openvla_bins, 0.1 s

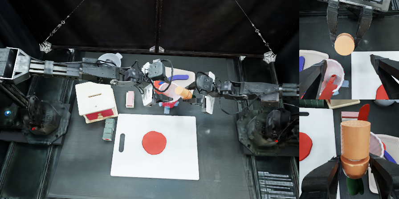R 142 -18 860, -78 4 62, 15 -96 25, 39. L 71 -34 804, 84 19 51, 5 91 -41, 63. Camera 958, 1 -43 -90

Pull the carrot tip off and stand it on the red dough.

128 128 128 128 128 128 0 129 128 129 128 128 128 231
